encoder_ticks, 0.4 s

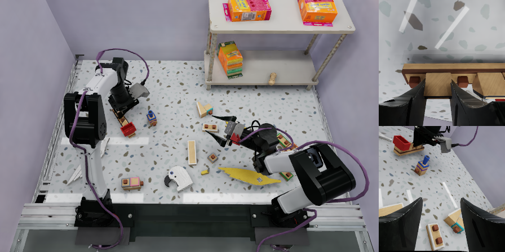R joints 24 86 18 75 -43 -26, 289 -67 166, 40 91 7, 78 -38 50, 54. L joints -4 126 101 -64 1 53, 407 305 42, 2 -2 -100, -83 -55 0, 31. Camera -170 15 961, 49 0 -87, 0 -100 1
2324,3030,2249,2896,1558,1752,54,2006,3479,3195,1324,2059,2648,31

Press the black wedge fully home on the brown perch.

2324,3030,2249,2896,1558,1752,53,2008,3510,3193,1327,2015,2662,0
